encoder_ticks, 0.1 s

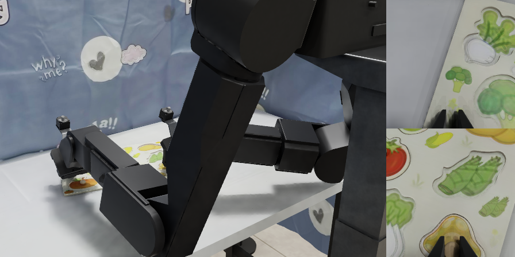R joints -18 -3 55 -86 -4 -49 58, 427 55 23, 69 9 -72, 11 -99 -1, 11. L joints 16 -10 1 82 10 -3 -55, 532 274 19, 69 -1 -72, -1 -100 0, 10. Camera -411 609 510, 74 -56 -37, -60 -80 0
1842,2009,2677,1075,1999,1491,2709,11,2234,1930,2061,2977,2166,2016,1425,10

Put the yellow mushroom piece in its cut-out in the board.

1843,2009,2677,1075,1999,1491,2706,5,2232,1930,2062,2970,2169,2016,1419,10
